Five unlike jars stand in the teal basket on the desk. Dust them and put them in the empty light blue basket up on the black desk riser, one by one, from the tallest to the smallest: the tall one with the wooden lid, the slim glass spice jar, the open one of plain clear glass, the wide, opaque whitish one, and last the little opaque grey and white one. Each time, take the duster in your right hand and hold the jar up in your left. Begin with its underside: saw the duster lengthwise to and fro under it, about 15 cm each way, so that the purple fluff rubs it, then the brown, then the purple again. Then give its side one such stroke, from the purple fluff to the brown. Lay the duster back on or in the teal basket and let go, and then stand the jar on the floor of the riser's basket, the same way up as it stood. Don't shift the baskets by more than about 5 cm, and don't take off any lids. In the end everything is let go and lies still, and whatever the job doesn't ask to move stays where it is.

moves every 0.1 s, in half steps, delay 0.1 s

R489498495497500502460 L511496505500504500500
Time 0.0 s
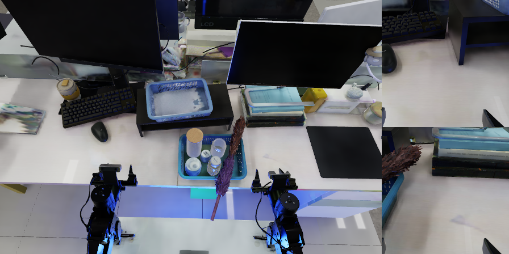C558 R583717334496525597600496505088 L434715335500529596600502499088

R480496489495500506460 L518492509500506500500
R464488479487502514463 L539480517500514500500
R455486470482506520483 L551468525503520501500
R453488464475508524494 L561464528503526501500
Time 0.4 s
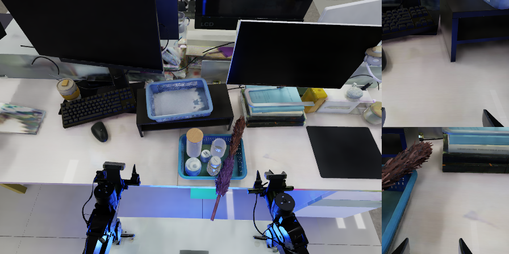C558 R574715330490531594599503510039 L440715337508533594600503491088

R459492462472512527500 L564466526503528501500
R464494462472512529500 L570470524502532499500
R467496460473512531500 L572472523502536499500
R470500460473512531500 L572474520502540499500
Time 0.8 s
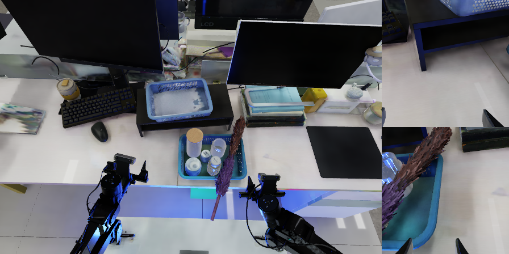C558 R564714323485546588598521506039 L451712342524536590596502473088

R473500461472510529500 L576476518503542501500
R473500461472510529500 L577478517503542501500
R470498460472510529500 L576476515500542500500
R467500460472510529500 L575476516500542500500
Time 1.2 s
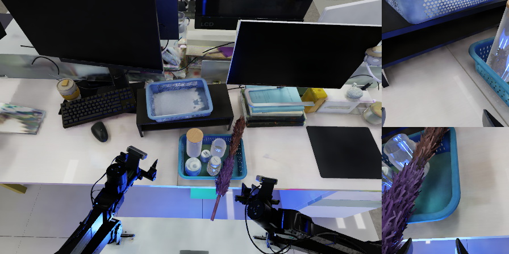C558 R557714315477558578592538499039 L464710345545539580587501451088

R465500461472508529500 L576476515502542499500
R459500458471506528500 L576480515502540499500
R454500454471506528500 L575478516502538499500
R450502457472506527500 L572476516502534499500
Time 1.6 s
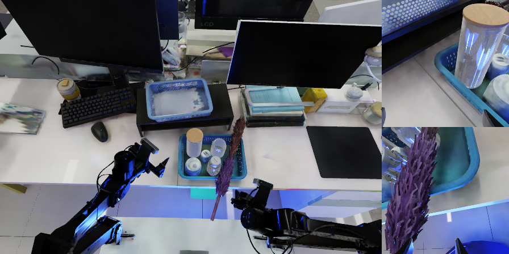C558 R548713307468566568584553488039 L477708349562541567573499432088

R454502461477506523500 L566476515502530499500
R466498475484504516500 L547482509503520501500
R470496482489504512500 L538486505503516501500
R473496482491504511500 L535488505500514500500
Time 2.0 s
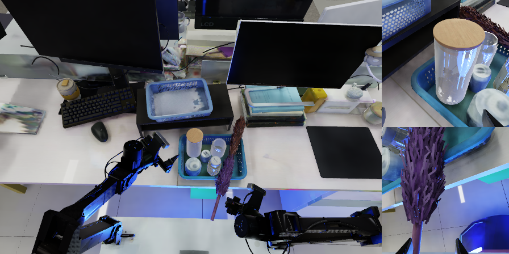C558 R541714301462570560578560480039 L486706352570541558564499423088

R474498484491502511500 L533488506500514500500
R479498488492502510500 L529488504500512500500
R482498491495502506500 L523490501502510499500
R488498494 L516492499502508499500
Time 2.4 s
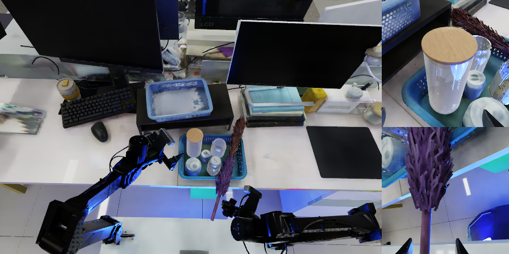C558 R537714298458571557574562477039 L491705354573542554560498420088

R489496495498502504500 L516492499502508499500
R488496494496500505500 L518488502502508499500
R485496493496500505500 L520488501502510499500
R487496492496500505500 L519490499502510499500
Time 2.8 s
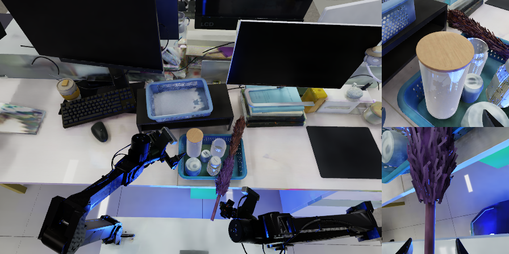C558 R535714297457571555573564475039 L493704355574542552558498419088

R492498496 L515494497502508499500
R497496499 L509494496
L507492495
L505492497
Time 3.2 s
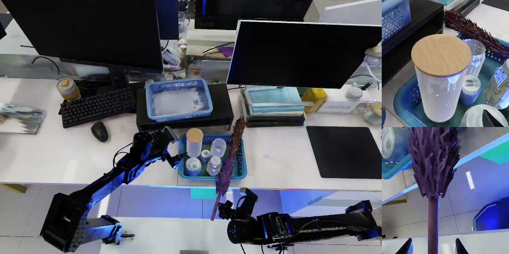C558 R534714296456571554572564474039 L494704355575542551557498418088

L505492497
L505492497
L503494498
L502496499
hold
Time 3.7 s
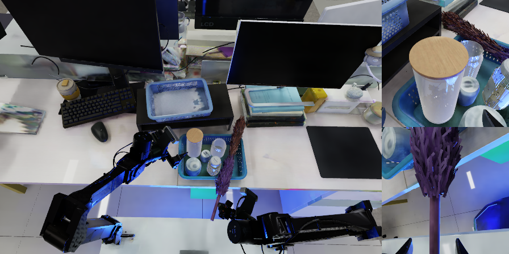C558 R533713296455571554572565474039 L495703354576542550555498417088

hold
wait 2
R494510509 L508504504
R488518518 L516506509
R479532526 L529516521
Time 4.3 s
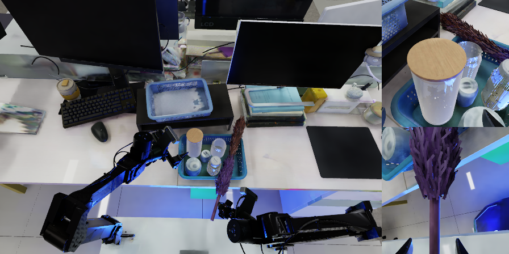C558 R533715298457571555572564474039 L496704354577542548554498416088

R472540529 L538522530
R473534524 L544528535
R476522514 L545526537
R485510506499496503461 L536524534
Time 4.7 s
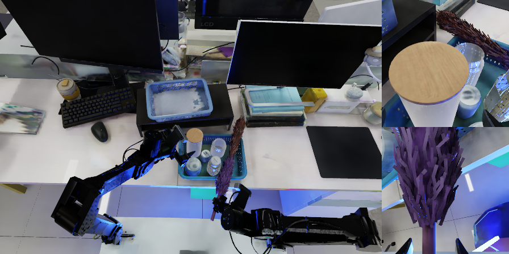C558 R529721303457571555572564473039 L504709359577542548553498415088

R493504500499498503461 L529522528
R496502498498498501475 L520516522
R499504498500498500493 L514512517
R499504498 L506504513502496499460
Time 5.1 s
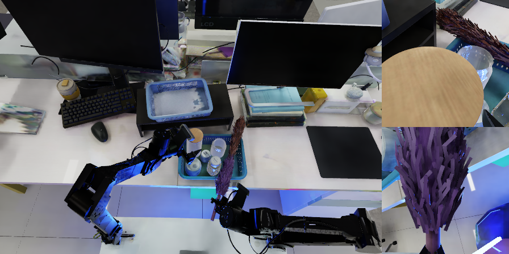C558 R529721303456571555572564474003 L509713363577542548554498416088

R499504498 L501502509500496500460
L499500506500496500460
L499502503499498498460
L499502503499498498460
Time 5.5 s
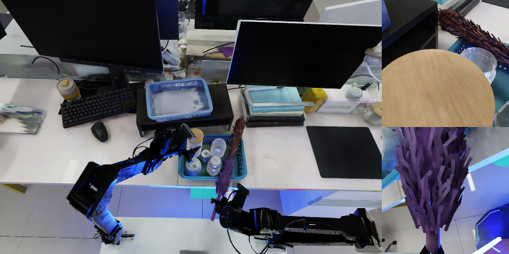C558 R529721303456571555572565474003 L509713363577542549554499416066

L499502503500498500460
hold
hold
R501488502
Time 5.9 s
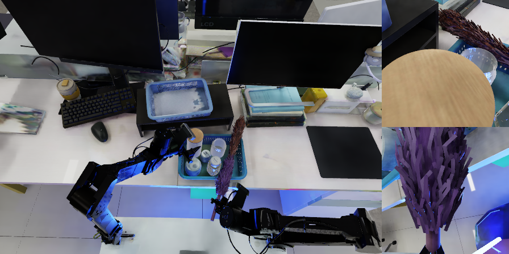C558 R529722303456571555572565474003 L509713364577542549555498416066

R502478503
R508452512499502498497 L498490501
R512430521502504499497 L498480501
R513438523504506499497 L497480502
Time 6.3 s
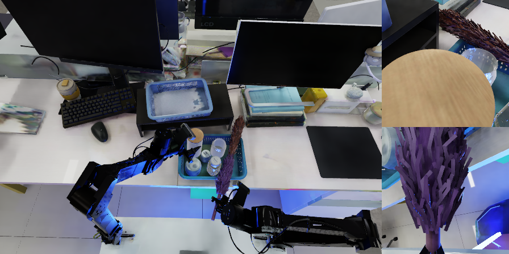C558 R529714304455572553571565473003 L509713364576543549555498417066

R504436534505508497497 L497446502502502499490
R495424545504508495497 L496412505503504498490
R484430550506508498497 L502392503507506495490
R481454543505506497497 L509400499504508495490
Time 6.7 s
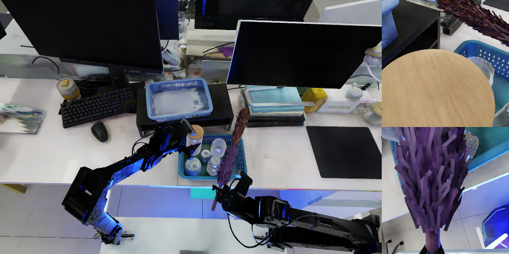C558 R527702311457571555570565470004 L509701365576543549555498417066

R482474534504504495497 L513418494501508497490
R479478539503504498497 L528424491499510498490
R476482543504506499497 L540422487501510497490
R472484544506506501497 L544426486502510496490
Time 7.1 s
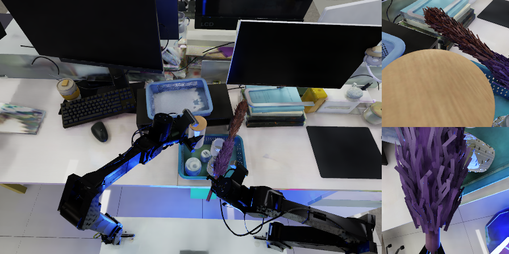C558 R523700316460573555571563468004 L513688365578543546552498415066

R478486535506504501497 L542432488502508499490
R483490529506504501497 L542432490
R487492524506504501497 L541430489502504499490
R491490518507502503497 L534432489501504497490
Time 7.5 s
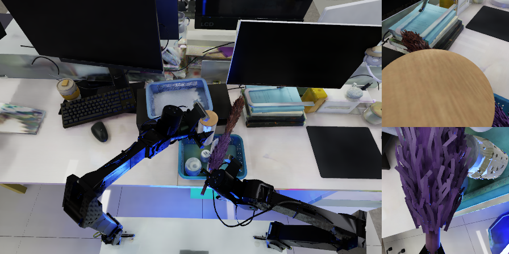C558 R519700320461574555571563467004 L522677363579543543548499412066

R497486514507502503497 L524440488
R500486510506502501497 L518446490501502497490
R501488509506504501497 L513454491
R501488509506504501497 L507468495
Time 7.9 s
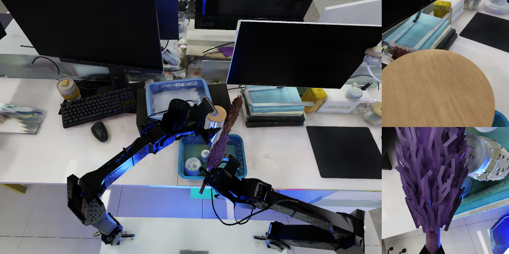C558 R518700321460573555570563468004 L526669361580543542547498412066

R496492515507502500497 L505472497
R489494520507500500497 L505472497501502497490
R486496519506498498497 L505466494
R492496513 L504472495
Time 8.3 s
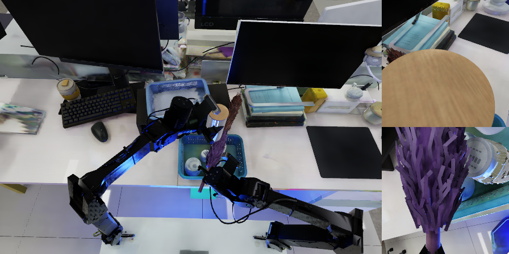C558 R517700323460572557571563470003 L527666361580544541547498412066

R491494511 L502480496
R489492512503498501498 L501484497
R486492512503496501498 L501484497
R486492512503496501497 L501482497
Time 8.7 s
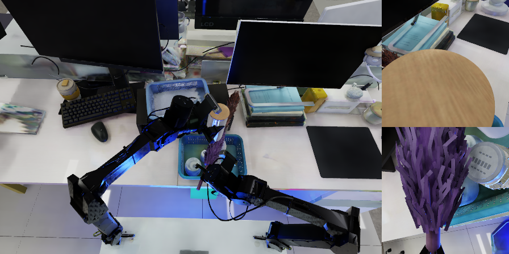C558 R515699325460572557572563471003 L527666361580544541547498412066

R490494507 L501484497
R493494505 L501486497
R497494502 L501488497
R498496504 L499490498
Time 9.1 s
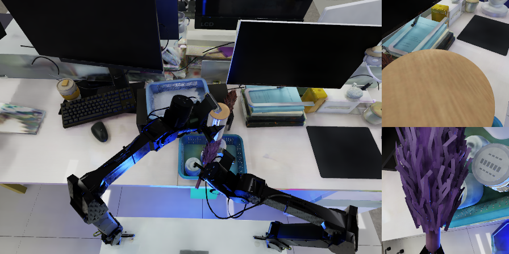C558 R514699325459572557572563472003 L527665360580543541547498412066

R498496501 L500494500
R498496501
R498496501
hold
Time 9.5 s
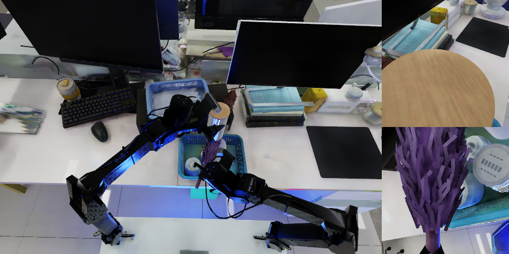C558 R514699326459571557572563472003 L528664360581542541546498411066

hold
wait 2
R501484502506504498498
R502468503512510496498
R499476484509510496498
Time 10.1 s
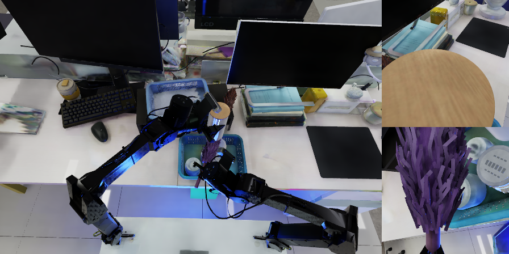C558 R514697326459570559572564473003 L528664360581542541546498411066

R496494466505506497498
R485498447503504498498 L497508499
R482496439504506499498 L497508499
R483494434504508499498 L498508501
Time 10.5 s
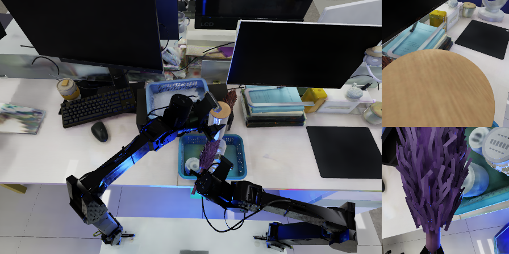C558 R509695316460569560572564474003 L528663360582541541545498411066

R487492436506508498498 L497508502
R487492439507510495498 L498506501
R488492440508510494498 L500506500
R491494441509510496498 L500504500
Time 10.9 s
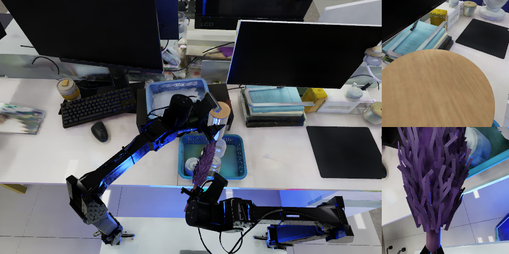C558 R504694303460569560572564474003 L528663360581541541546498411066

R493494441512510496498
R496496452512510496498
R499496464513510494498
R512494504511508495498
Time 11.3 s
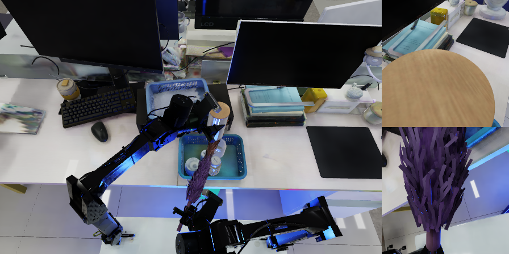C558 R500694288462569562571564472003 L528664360581542541546498411066

R522494536511506495498
R532494563514506495498
R533496572513504494498
R535498575512502492498
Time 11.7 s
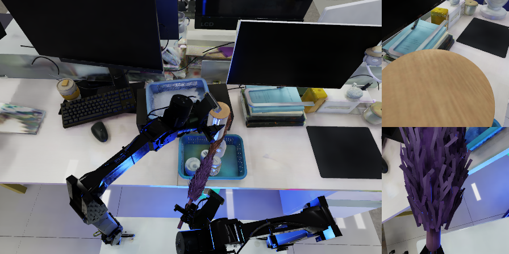C558 R502693296463567564570565471003 L528664360581542541546498411066

R533498572510500493498
R532502570509500492498
R532504570509500492498
R531504569509500492498
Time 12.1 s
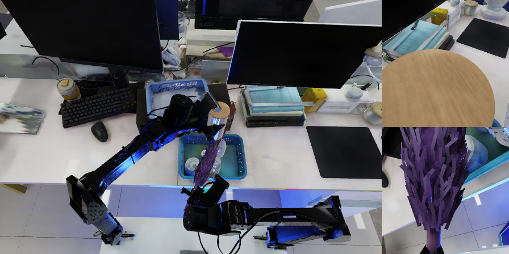C558 R507694307465567566570565471003 L528664360581542541546498411066

R530504567508500494498
R527502567507500495498
R528498568508502494498
R524498559507500495498
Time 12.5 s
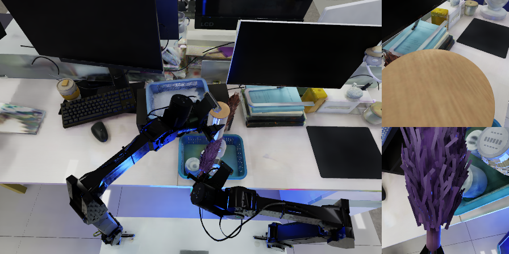C558 R511695319466566567571565472003 L527664361581542541546498411066

R521496548508502497498
R527504525506500498498
R532514504506500498498
R548514489
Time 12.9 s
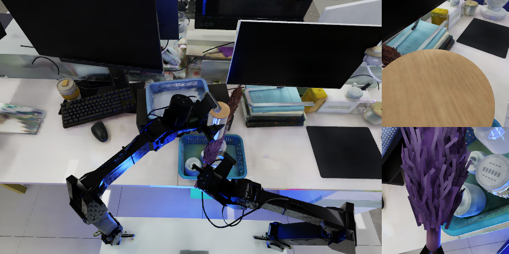C558 R516696325467565568572565473003 L527664360581542541546498411066

R561512482
R564486480 L500496500
R562468481 L500494500
R539436490499500496498 L500494500
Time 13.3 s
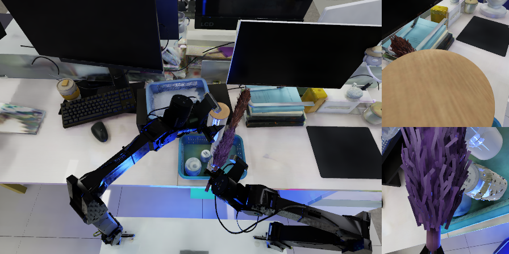C558 R525694322465564569571566474003 L527665360581543541546497411066

R518412497499498496498 L501492502
R492436503500492493498 L501492502
R480474506498486490498 L500494500
R477504484496488491498 L500496500
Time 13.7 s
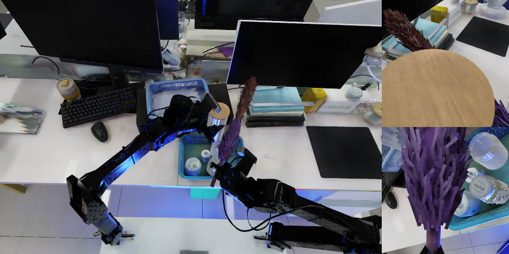C558 R525680323464564568572565477003 L527664360581543541546498411066

R481506462497492495498 L500496500
R482508442
R477508431
R473508426496500501498
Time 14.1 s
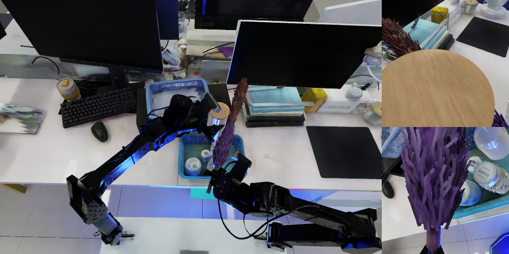C558 R521680314462564567574564480003 L527664361581542541546498411066

R476508427
R476510427494498499498
R478510430
R489510452
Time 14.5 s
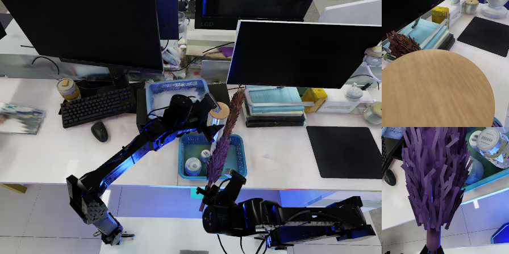C558 R515680300461565565574565480003 L527664361580543542547498412066

R492508460
R493508461
R491508462
R496508469
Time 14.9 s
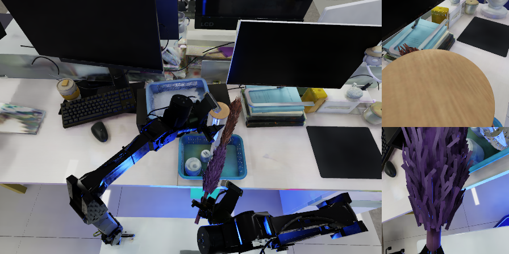C558 R513681294461565565573565479003 L527664361581542541547498412066

R500504483
R501504487
R501504487502498496498
R503504486504498495498
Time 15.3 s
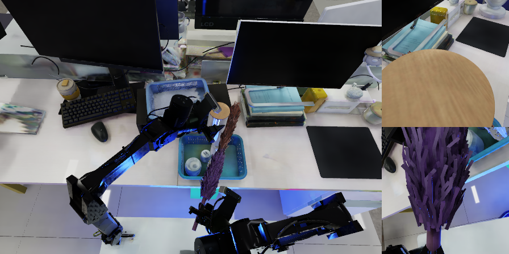C558 R511681290460566564573565478003 L528664360581542541546498411066

R501504487504498495498
R501504487504498495498
R500504486504498495498
R503502491504498495498
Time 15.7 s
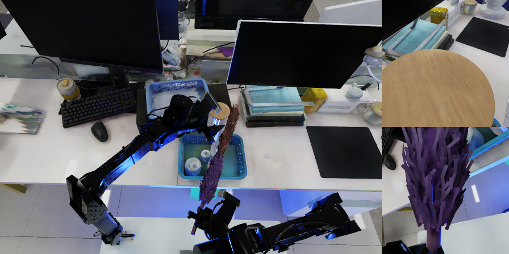C558 R510681287460566564573565478003 L528664360581542541546498411066

R505504497504498495498
R506502501504498495498
R506502501504498495498
R506502501504498495498
R506502501504498495498
R504502502504500495498
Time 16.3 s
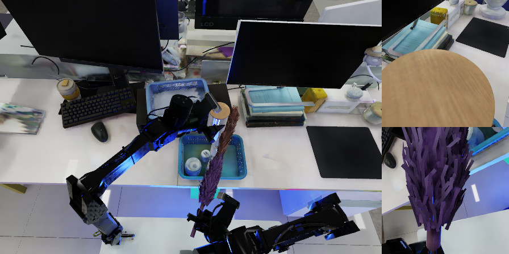C558 R510681286460566564573565479003 L528664360581542541546498411066

R504502502
R502500503
R502498503
R502498503
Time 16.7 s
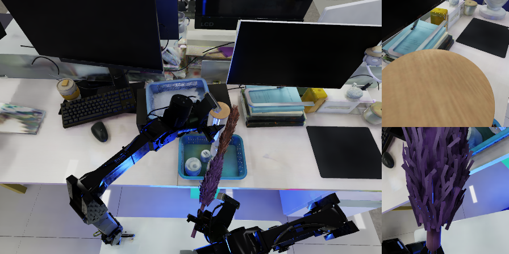C558 R511682286461566564574564480003 L528664360581542541546498411066

R501498504
hold
hold
hold
hold
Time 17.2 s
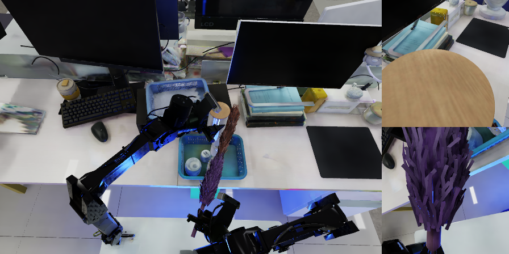C558 R511682286461566564574564480003 L528664360581542541546498411066

hold
R506510505 L496500512
R515520511 L493498525501496502490
R526540521 L486498546500494500490
R534552525 L481502564498492501490
R537558528 L476504575499490503490
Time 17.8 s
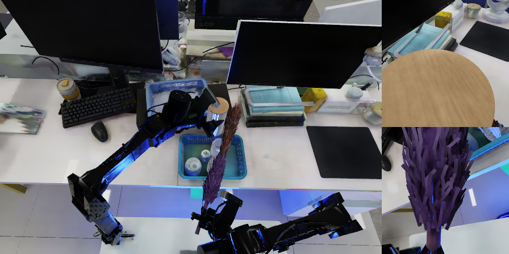C558 R516688290462565566575563481003 L525662368580541544549498413066

R537558525493500505498 L477504572499490503490
R536558524492500503498 L477504569499488503490
R535560519492500503498 L477506569498488501490
R533564519492498503498 L477510572498486501490
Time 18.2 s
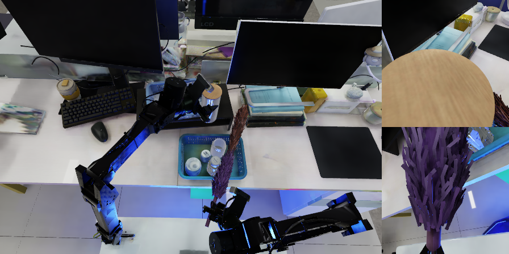C558 R524698296462565566575564481003 L521661381576541550556498417066

R530568518492498503498 L475514573498484501490
R522570514493498505498 L472516573498482501490
R515572511493498505498 L471516574499480503490
R508568509492498506498 L471516574499480503490
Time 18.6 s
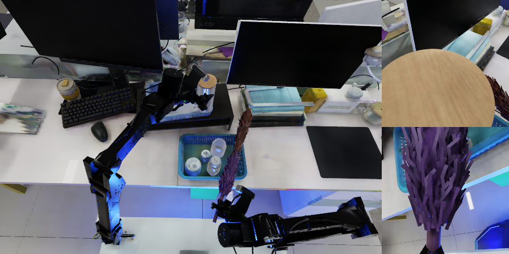C558 R531711301463565566575563480003 L517662394571541557563498423066

R503564505492498506498 L469518575498478501490
R497550499492498506498 L469522575497478502490
R496536498493498505498 L468524573497478502490
R492518496495498506498 L470534569498478501490
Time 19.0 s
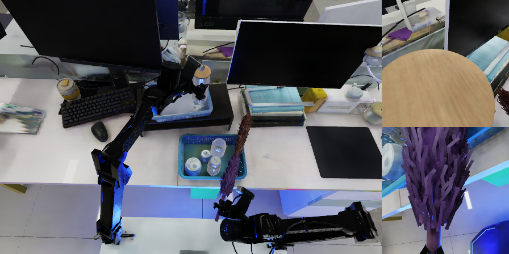C558 R533720303463565566575563480003 L512665407564541565572498431066

R493510493493498505498 L472544565498478501490
R493504493493498505498 L478556556499480503490
R494506492493498505498 L483560546501482502490
R494506492493498505536 L490556531503486501490
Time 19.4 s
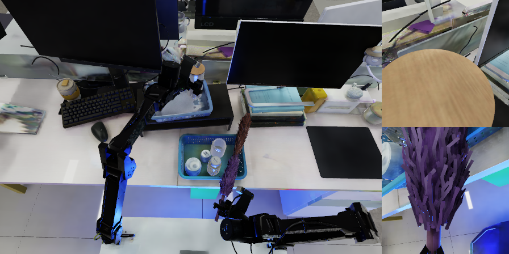C558 R533720303462565566575563480003 L507674417555543572580498440066

R494506492493500505536 L493550525503488501490
R495506493493500505526 L495534518503490501490
R495506493494498502507 L497522514503492501490
R502496489492496503500 L498512508
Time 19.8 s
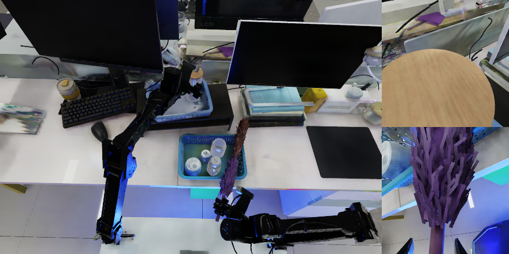C558 R532721302461566565574564479038 L507681419552543574583498444066

R509486484492496503500 L497508507
R517478479490496502500 L496508505
R518478477488494501500 L496506505
R518480480490494500500 L496506505
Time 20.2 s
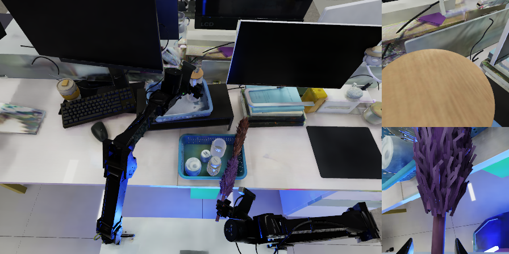C558 R534717299457568560573565478038 L507682419552542575583498444066

R516484484493496500500 L496506505
R513488486493496500500 L498506504
R510492490 L498506504
R508492490 L498502501500500500515
